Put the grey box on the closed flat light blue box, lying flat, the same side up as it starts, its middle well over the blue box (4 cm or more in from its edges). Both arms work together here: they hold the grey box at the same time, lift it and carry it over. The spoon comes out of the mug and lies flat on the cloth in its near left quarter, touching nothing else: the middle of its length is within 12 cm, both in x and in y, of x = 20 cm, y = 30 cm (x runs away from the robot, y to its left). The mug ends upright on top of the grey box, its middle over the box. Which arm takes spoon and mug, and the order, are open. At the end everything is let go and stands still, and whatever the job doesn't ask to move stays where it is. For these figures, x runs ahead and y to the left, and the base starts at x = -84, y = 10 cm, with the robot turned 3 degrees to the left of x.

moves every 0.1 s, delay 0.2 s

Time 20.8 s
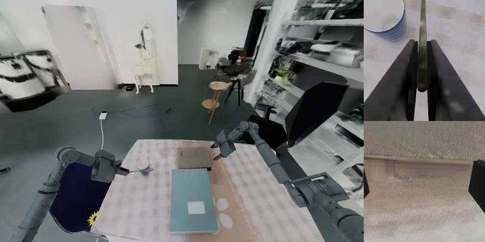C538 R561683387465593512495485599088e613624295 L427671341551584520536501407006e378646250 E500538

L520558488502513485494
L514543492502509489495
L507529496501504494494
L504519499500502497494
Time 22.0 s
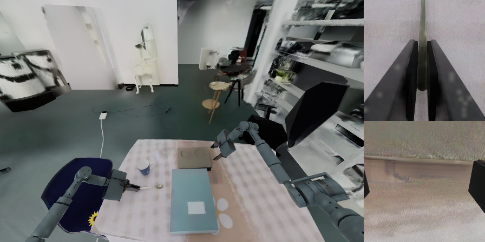C538 R561683387465593512495485599088e613624295 L436704335574566510514500401010e381649240 E500538

hold
hold
hold
L498492500500500500515
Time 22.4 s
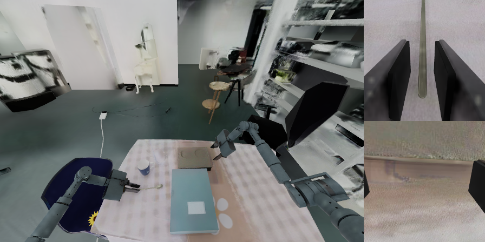C538 R561683387465593512495485599088e613624295 L436704335574566510514500401020e381649240 E500538

L497484500500500500515
L501472499501500501540
L504462498501500502540
Re492503498 L520463497501500504526
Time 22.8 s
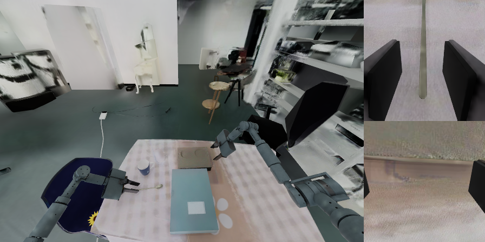C538 R561683388465593512495485599088e613624295 L436699336574566510514500401043e380649240 E500538

Re490504498 L534467497501500505506
L545475511502501507500
L547483526503501510500
L546488538503501511500
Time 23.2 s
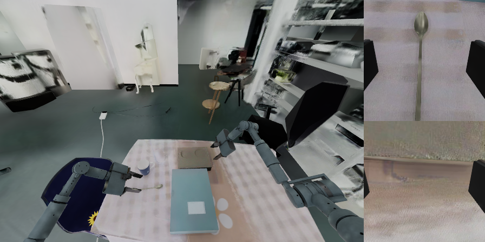C538 R560682388465593513495484599088e611624295 L446685336570571511515501401077e384649243 E500538

L544493544502501512500
L541495548502501512500
Re490503498 L540496549503501512500
Re489503498 L539497549503501512500
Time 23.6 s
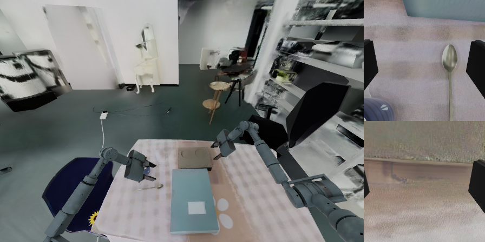C538 R561682388465593513495484599088e610625295 L464681352557581513513506401077e396645262 E500538

L539497549503501512500
R505497503499499500490 L537497547502501511500
R509495505499498500490 L535497544502501510500e530455548
R510493507499498500500 L525496532502501507500e518463535
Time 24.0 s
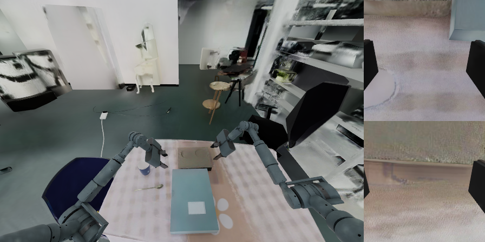C538 R561682388465593512494485599085e608625295 L479682372542590515511511401077e409634283 E500538

R510494506 L514497520501501505500
R506496504e491496504 L506499509
Re490499501 L502499502
R498500500
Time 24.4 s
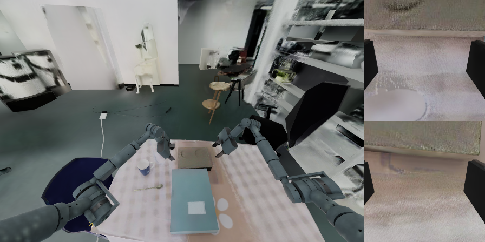C538 R565680391465593511492486599079e609622297 L488681384533593516509514401077e418621296 E500538

hold
hold
hold
hold
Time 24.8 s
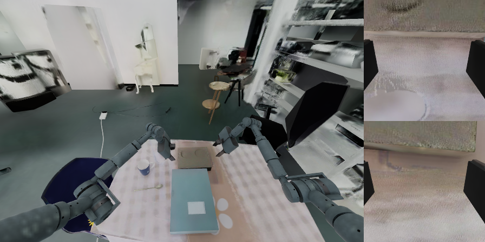C538 R565680391465593511492486599079e608622298 L488681384533593516509513401077e418621297 E500538

hold
hold
hold
R499509500 L500509502
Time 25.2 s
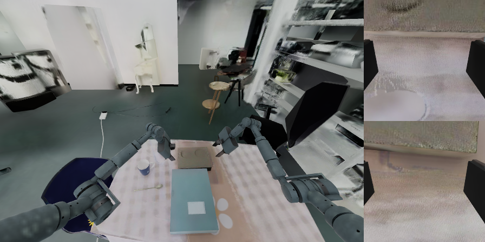C538 R565680391465593511492486599079e607622297 L488681384533593516509513401077e418620297 E500538

R498517501499501500500 L500517503500501500500
R497528501499502500500 L500527505500503501500
R496535502500503500500 L500535506500503500500e500491507
R494538500499503500500 L502535506499503500500e502489509
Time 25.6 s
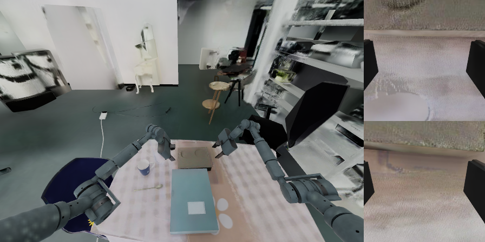C538 R564685391465593510493486599079e606622297 L488686386533593516507515401077e419620297 E500538

R493536500499503500500 L501533507500503501500
R488522500 L510519504
R483509499e483501499 L516507500
R484502500e484501499 L515501500e508488507
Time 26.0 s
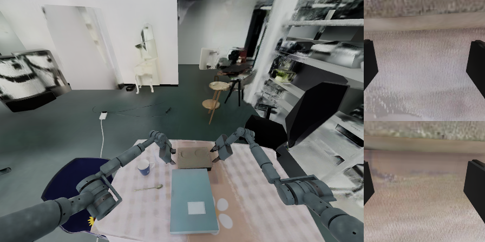C538 R562699392465593511498487599079e602623296 L489700388533593514503514401077e421616300 E500538

R486500500 L511500500e504489507
R494500500 L504500501
R497500499 L502499500
R498500500
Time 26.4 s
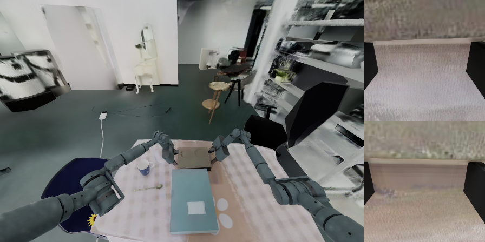C538 R558701392467594511498487599079e598623296 L493702388532594514504514401077e424612302 E500538

hold
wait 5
R499493499 L501493500
R498487499 L501487501
R498476501 L501477500
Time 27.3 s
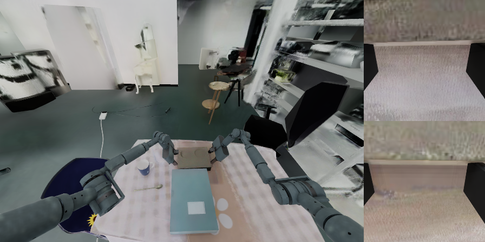C538 R558701392467594511498487599079e598623296 L493701388532594514504513401077e424612302 E500538

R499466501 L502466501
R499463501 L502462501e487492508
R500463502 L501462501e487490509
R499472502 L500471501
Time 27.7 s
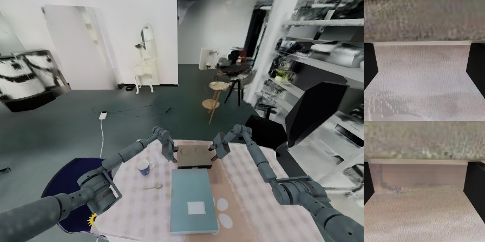C538 R557691391466594511498488599079e599623296 L494691388532594514504513401077e421612303 E500538

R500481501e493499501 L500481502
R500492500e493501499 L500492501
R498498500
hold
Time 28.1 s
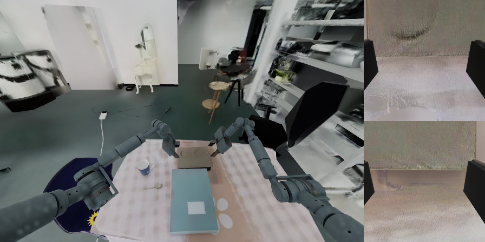C538 R556680392466593511498487599079e598622298 L496680388534593515503514401077e418609305 E500538

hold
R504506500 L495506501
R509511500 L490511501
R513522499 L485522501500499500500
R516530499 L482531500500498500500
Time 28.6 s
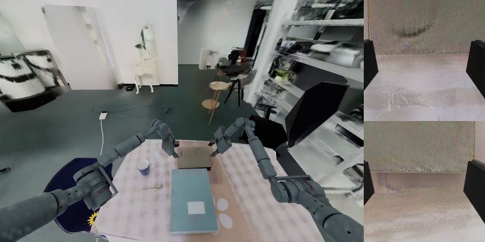C538 R557680392465593511498487599079e598622297 L495680389533593515503515401077e418610305 E500538

R510534499 L487535499
R504534500 L495535499
R497529499 L503530499
R493523498 L507525499
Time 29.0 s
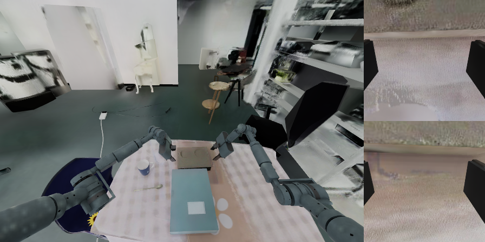C538 R562693392466593512498487599079e600624296 L489692389533593516504515401077e416613303 E500538

R488513498e488501498 L511514499e511491504
R487504499e487501499 L513504499e510489506
R487500500 L510500500
R490500500 L509500500
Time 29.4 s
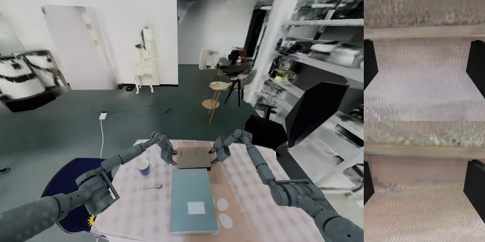C538 R559701391466593511498487599079e597624296 L492702388533593515505514401077e420612303 E500538

R494500500 L505500500
R497500500 L503500500
hold
hold
